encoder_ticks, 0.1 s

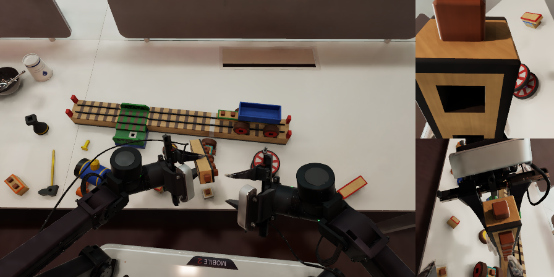R joints 42 56 56 -28 -31 -53, 185 -32 284, 23 89 -40, 84 3 54, 51. L joints -33 59 40 4 30 56, 255 43 241, 41 -88 -24, -71 -15 -69, 31. Camera 15 5 878, 43 4 -90, 8 -100 0
2521,2681,2690,1733,1699,1444,51,1675,2717,2499,2095,2392,2690,31

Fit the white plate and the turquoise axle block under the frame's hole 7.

2519,2664,2684,1766,1684,1419,51,1669,2731,2505,2086,2432,2698,0
